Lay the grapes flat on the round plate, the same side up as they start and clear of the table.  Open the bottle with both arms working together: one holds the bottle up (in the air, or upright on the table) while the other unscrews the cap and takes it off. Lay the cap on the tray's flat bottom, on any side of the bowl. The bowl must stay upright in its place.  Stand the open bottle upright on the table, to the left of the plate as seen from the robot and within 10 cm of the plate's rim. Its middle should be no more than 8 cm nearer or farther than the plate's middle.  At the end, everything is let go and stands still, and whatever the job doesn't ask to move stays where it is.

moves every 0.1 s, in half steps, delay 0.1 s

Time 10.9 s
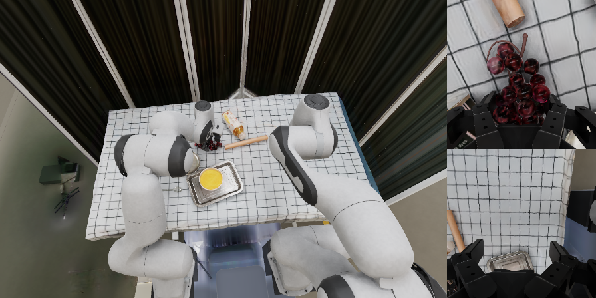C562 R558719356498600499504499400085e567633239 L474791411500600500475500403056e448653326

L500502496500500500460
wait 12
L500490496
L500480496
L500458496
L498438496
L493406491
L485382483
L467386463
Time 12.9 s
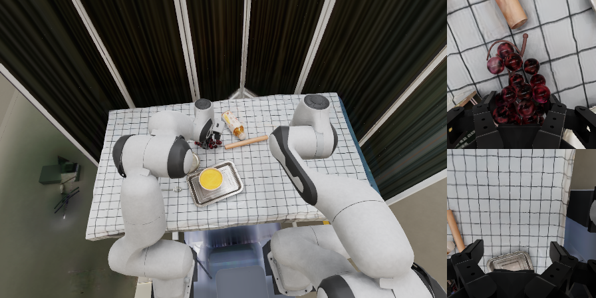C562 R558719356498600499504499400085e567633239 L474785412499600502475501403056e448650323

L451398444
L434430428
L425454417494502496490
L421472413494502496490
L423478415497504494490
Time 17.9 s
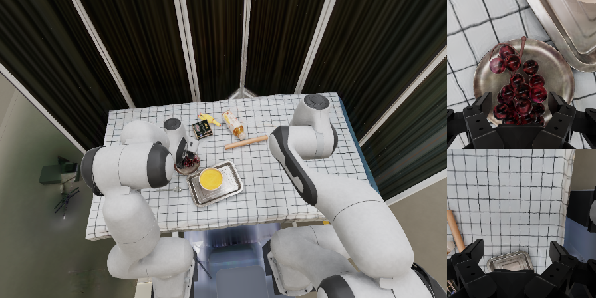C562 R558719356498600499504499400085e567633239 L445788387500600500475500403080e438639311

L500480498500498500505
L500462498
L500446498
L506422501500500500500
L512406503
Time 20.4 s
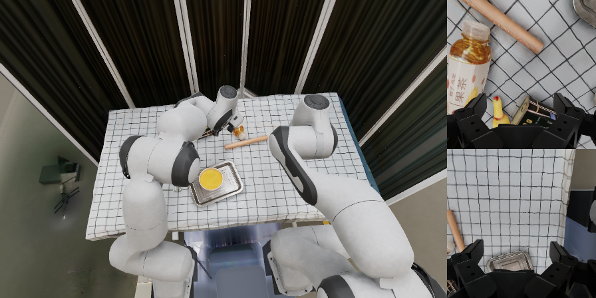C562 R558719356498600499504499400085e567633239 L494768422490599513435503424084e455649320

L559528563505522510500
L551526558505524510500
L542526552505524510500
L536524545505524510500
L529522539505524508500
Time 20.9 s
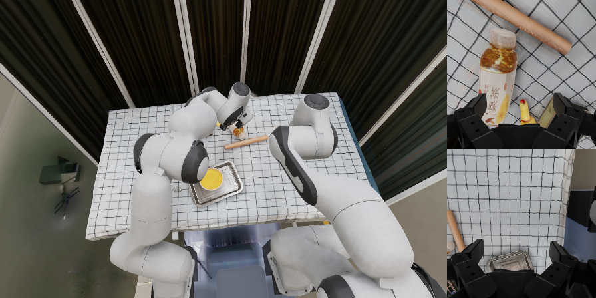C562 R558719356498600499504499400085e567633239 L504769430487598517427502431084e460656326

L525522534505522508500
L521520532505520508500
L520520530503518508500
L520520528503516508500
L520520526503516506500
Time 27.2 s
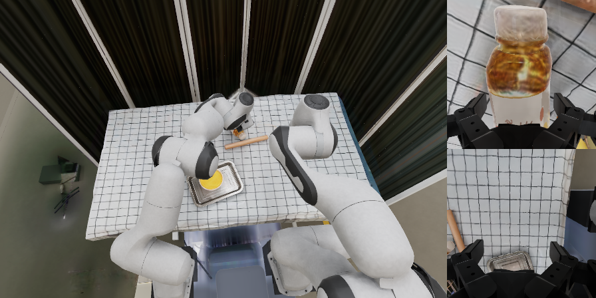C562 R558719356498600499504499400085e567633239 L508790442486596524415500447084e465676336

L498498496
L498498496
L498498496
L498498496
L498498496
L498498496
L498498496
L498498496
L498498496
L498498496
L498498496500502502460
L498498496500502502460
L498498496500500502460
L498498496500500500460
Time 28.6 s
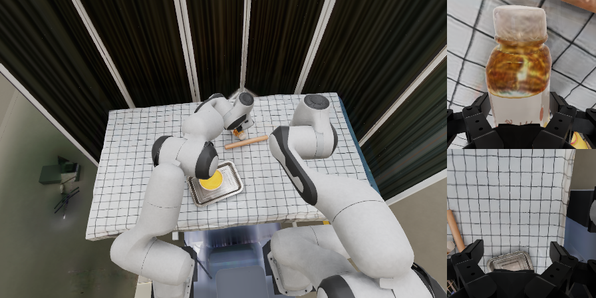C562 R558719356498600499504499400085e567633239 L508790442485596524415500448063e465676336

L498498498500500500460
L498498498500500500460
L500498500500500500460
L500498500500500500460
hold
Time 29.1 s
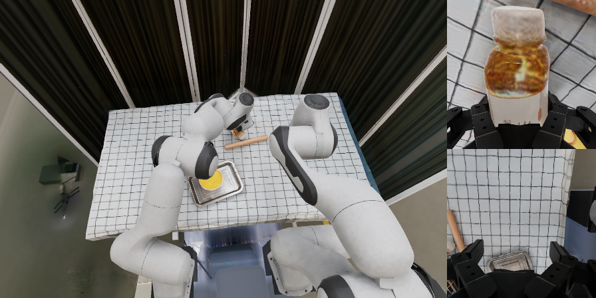C562 R558719356498600499504499400085e567633239 L508790442485596524415500448058e465675336

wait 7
L500490502
L500482502
L500464502
L500450502
R492500505500502500500 L500428498496498496490
R483498511500504500500 L500414496493494491490
R468498521502508498500 L499404486486490479490
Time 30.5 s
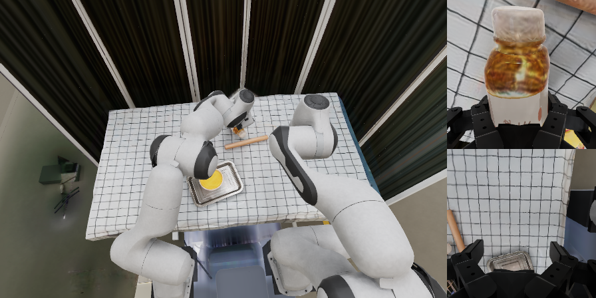C562 R558719356498600499504499400085e567633239 L508784442485596524415500447058e464672335

R451496530502512498500 L496398480479486468490
R455496530502512498500 L494424481482488472490
R442496541502514498500 L488428473479486468490
R434496551502518498500 L487434461477484464490
R421496560504520498500 L489440445471482457490
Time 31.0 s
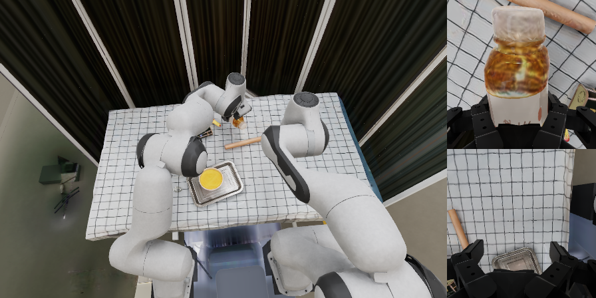C562 R552719359500600500498500400085e566632242 L506768440499599514420507440058e457663332

R412496565504522498500 L485440441472480455490
R408496567502524498500 L479448434472480455490
R408496567502524498500 L478454432472480455490
R410496569502524498500 L478464428472480455490
R410496569502524498500 L478470426472480455490
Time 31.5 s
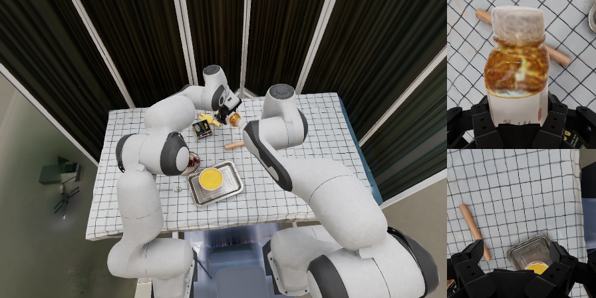C562 R538718368503600503485503401085e562628252 L503759430524597497432515429058e445655328

R410496569502524500500 L478476426472480455490
R410496569504524498500 L478478428472478455490
R412496571504524498500 L481480434472478453490
R416496571504524496500 L483478440472478453490
R418496571504522494500 L486478451474478454490
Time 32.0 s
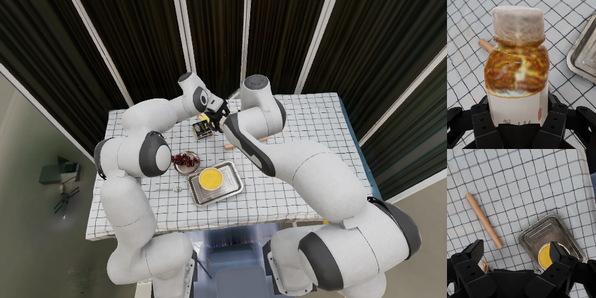C562 R520716378505600504470505405085e558626266 L497756415553583484448517417058e432650324

R420496574504522494500 L489478459474478454490
R420496574502524494500 L493476467474478454490
R420496574502524494500 L496476474472478453490
R420496572502524494500 L500478480474478452490
R420496570501524494500 L503480486474476452490
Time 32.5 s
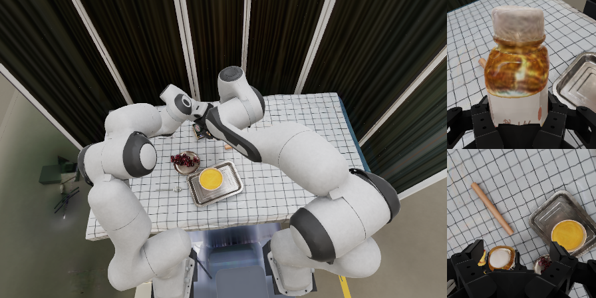C562 R505715388508599507458509410085e555626280 L494755406574564479463512408058e423650321

R420496566501524494500 L505482492476478454490
R420496566501524494500 L504482498478480456490
R425508560501524494500 L504482502481482460490
R431518554499524494500 L504480504481482460490
R448532544499520494500 L504480504483482462490
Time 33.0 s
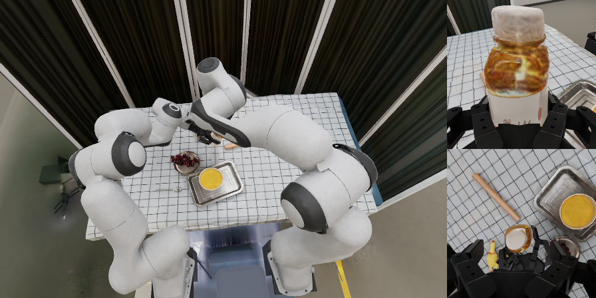C562 R492716397511599507446512417085e552629295 L493754401587545480475505403058e416653322

R463540537498518496500 L504478504483482462490
R478540528500514496500 L503480508487486467490
R488536521500512496500 L503480510488488471490
R493530517502508496500 L503480514494490477490
R493524515 L504480518496492482490
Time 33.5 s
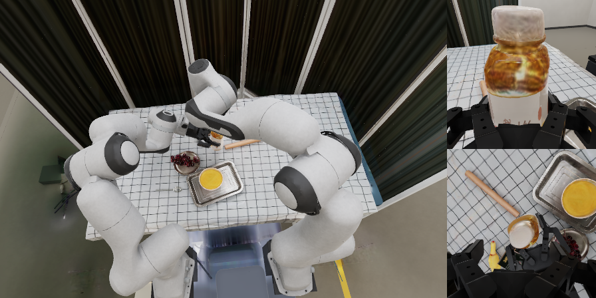C562 R488723401514599505440512421085e550632304 L492754399593532482481500402058e412655322

R493520513 L506480521499494484490
R493518513 L506480521499494486490
R495520514 L506480521499494486490
R495522514 L504482520499494488490
R497524512 L502486518501496490490
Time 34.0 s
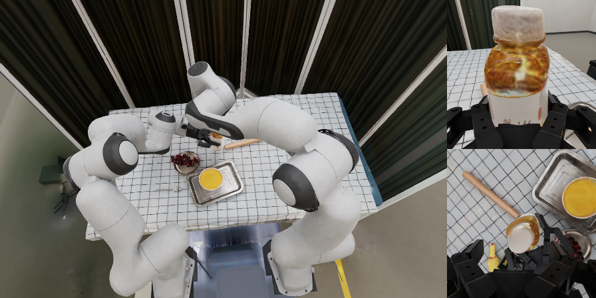C562 R488726401514599504439512422085e550633306 L493753399594529483483499401058e411656322

R497526512 L501490516501498492490
R499520510 L501494514
R499514508 L501498510
R499510508 L501500506
R499506508
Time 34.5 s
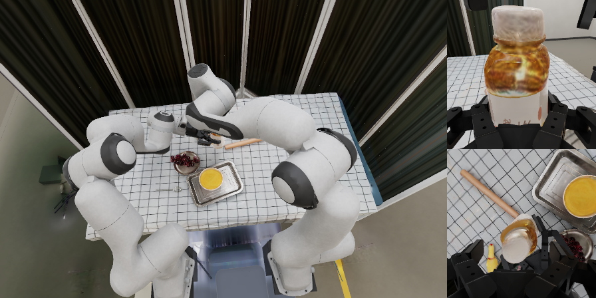C562 R488728401514599504439512422085e550633307 L492751401596525485484500401058e409657323

R499506508
R501506506
R502506504
R502504502
hold
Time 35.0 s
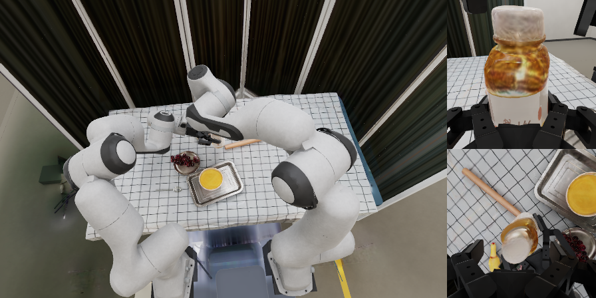C562 R488729402515599506439514422085e549634307 L493751401596524485484500401058e409658323

hold
hold
hold
R498498500500500500460
R498498498500500500460
R498498498500500500460
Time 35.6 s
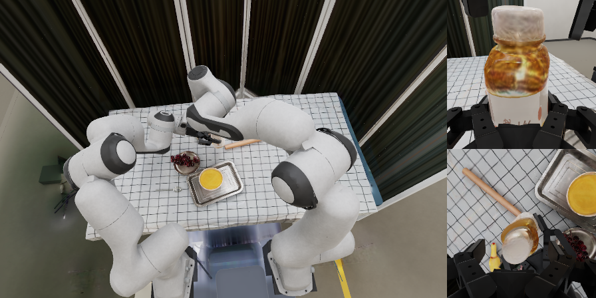C562 R488729402515599506439514422077e549634307 L493751401596524485484500401058e409658323

R500498500500500500460
R500498500500500500460
R500498500500500500460
R502498500500500500460
R502498500500500500460
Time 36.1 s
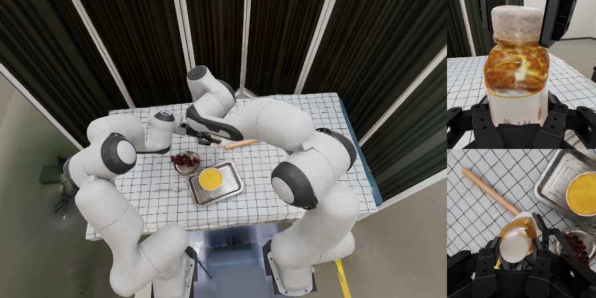C562 R487729402515599506439514422041e549634307 L493751401596524485484500401058e409658323

R502498500500500500460
hold
R502498500496484500490
R502500500494468499490
R502500500488430497490
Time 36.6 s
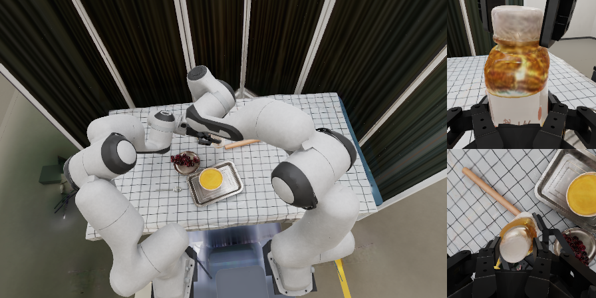C562 R487729402515599506441514421041e549634307 L493751401596525485484500401058e409658323

R502498500484398495490
R502498500481378492490
R502498502481368492490
R504500502479366492490
R504500502479364492490
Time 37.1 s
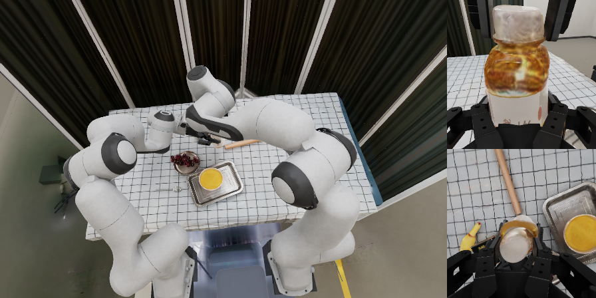C562 R487729402514599506501506400041e550633307 L492751401596525485484501401058e409657323

R504500502479364490490 L502502496
R504502502479362490490 L502502496
R504498502483386493490 L502502496
R504494502484410495490 L502502496
R502486504488434495490
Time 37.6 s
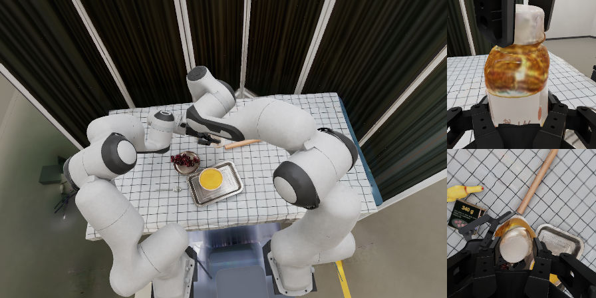C562 R487729402514599507572494431041e550633307 L492751401596525485484500401058e409657323

R500476502490448497490
R498464504492462497490
R496452504494472498490
R496448504496480500490
R496448504498488500490
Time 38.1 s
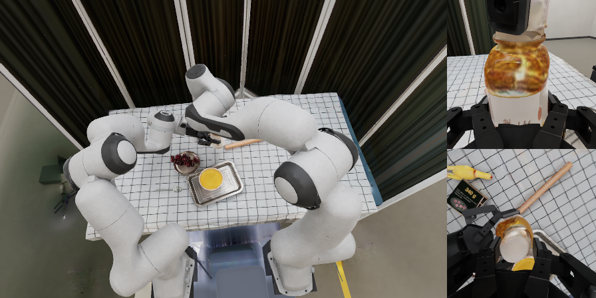C562 R487726401515599506588490453041e551633307 L492751401596525485484500401058e409657323

R498460504498492502490
R502474500496494500490 L500498504
R502486494494494499490 L499496508
R503492490492496499490 L497496510
R503494490492496499490 L497496510
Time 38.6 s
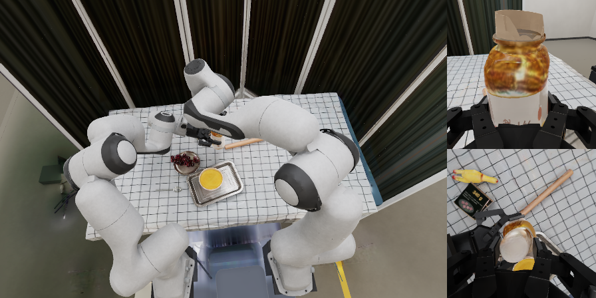C562 R486721403514599509589491455041e551633306 L493752400595525484484499401058e409657323

R503492490492496499490 L497496510
R501494492494496499490 L497496508
R496496496 L498498506
R496498498 L500498504
R496502498
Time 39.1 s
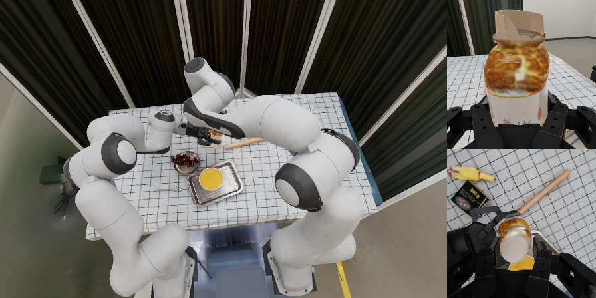C562 R487720402515599507590489457041e551633306 L493751401596525484484500401058e409657323

R496504500
R498504500
R498504502
hold
hold
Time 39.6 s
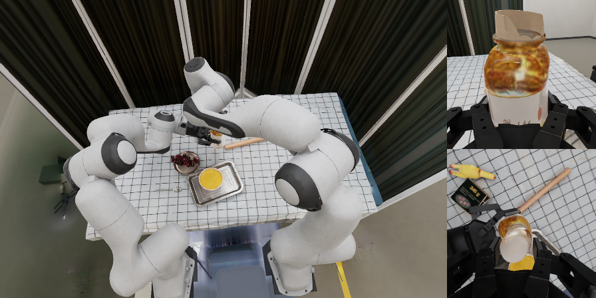C562 R486721402515599506590489457041e551633306 L493751401596525484484500401058e409657323

hold
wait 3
R503498490500504500490
R506496480500508502490
R513494461502518502490 L494502499
R525492442502526502490 L486502497
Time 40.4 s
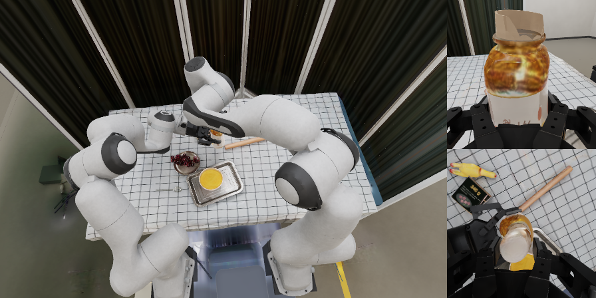C562 R486721401513599505589490456041e551633306 L493751401596525484484500401058e409657323

R537502421504534502490 L474502494500496500490
R548510406506540502490 L463502489
R550532406508544503490 L449502482500494500490
R552548412510546503490 L440502475
R551566420510546503490 L427502466498494500490
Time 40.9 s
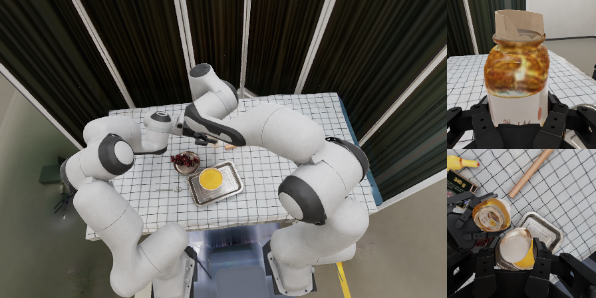C562 R488723387511599499578491438041e552629296 L487752402596524488487501401058e406657321

R548574426510548503490 L417502461498494502490
R548578432510548505490 L409502458498494502490
R546578436512548505490 L407500458498494504490
R545576438512548505490 L407500456500494504490
R545574438512548505490 L407500456500494504490
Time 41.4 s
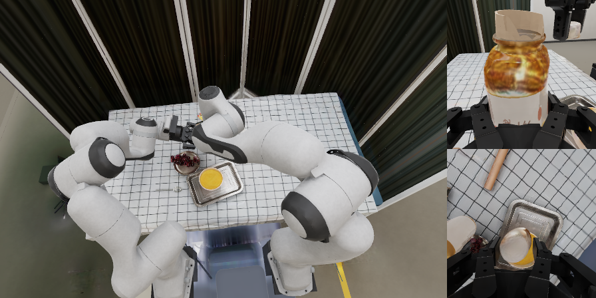C562 R492736376508600497561492421041e552627288 L472752398597523493493501400058e402655316

R543574439512546505490 L410500454500496504490
R541574439512546505490 L410502454498496504490
R539578443510546505490 L410502454498496504490
R535580447510546505490 L411502456498496504490
R530584454510546505490 L411500456498496504490
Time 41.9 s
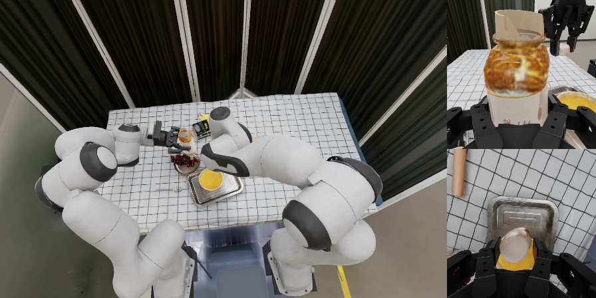C562 R498752365504600496536495407041e552627285 L453753393597524499499501400058e398653310

R525588460510546505490 L411500456498496504490
R521594468510544505490 L411500456498496504490
R516600473508540505490 L411500456500494504490
R515598483506528504490 L411500458500494502490
R513596489506516502490 L411498460498496502490
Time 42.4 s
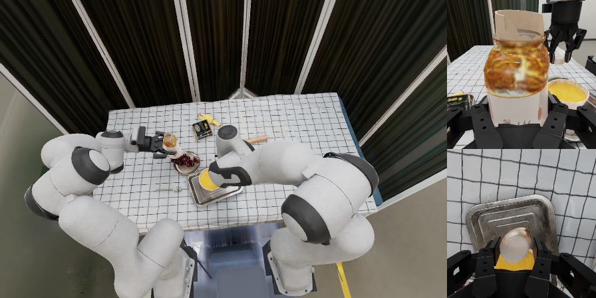C562 R500768359501600498513498401041e552628291 L436754389597524505505501400058e394652305

R510586497504510502490 L415508461498496502490
R508578499504506502490 L417518465498496502490
R506566501504504502490 L432532472500496502490
R504556502504504502490 L446544479500496500490
R502544502 L467550487
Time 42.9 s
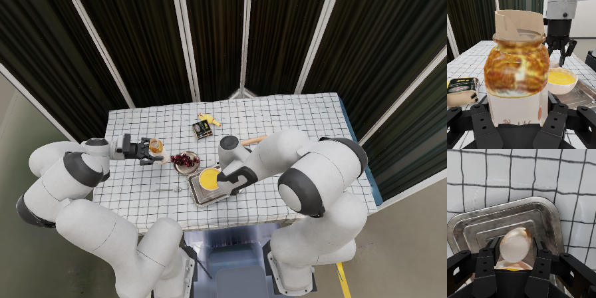C562 R502781358501600498510498401041e552631303 L421758383596526510511501401058e391653302

R498536502 L479554492
R496530504 L488552497
R496526504 L490548501
R496526504 L492542501
R498526502 L492538501
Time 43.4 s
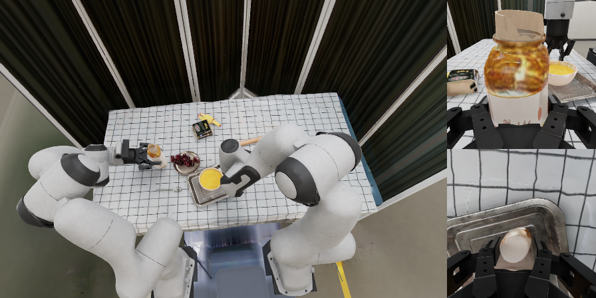C562 R502786358501600498510498400041e552634309 L420765382596524511512501401058e387657304

R498526502 L494536501
R498526502 L494534501
R498520502 L494534499
R496514502 L494534499
R496508502 L494532499
